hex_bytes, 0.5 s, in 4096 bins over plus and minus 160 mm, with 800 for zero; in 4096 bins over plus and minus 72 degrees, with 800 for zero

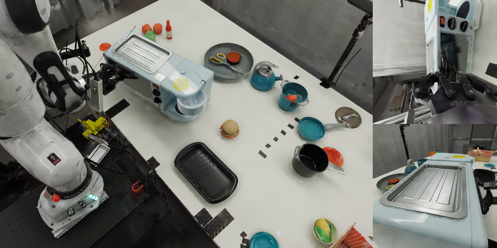R -267 787 712, 67 34 65, -20 94 -28, 36. Camera 971, 0 86 52, 100 0 0

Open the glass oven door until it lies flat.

8068157E98017FD7FBFF9
